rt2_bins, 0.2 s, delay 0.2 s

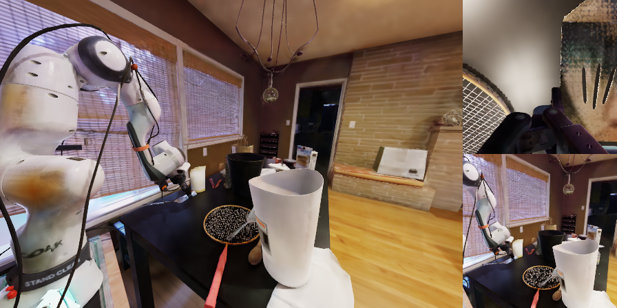R 473 195 88, 40 -8 -92, 20 98 0, 53. Camera 87 -524 510, 70 69 -21, 70 -71 1

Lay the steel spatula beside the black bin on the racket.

0 128 128 128 128 128 128 217
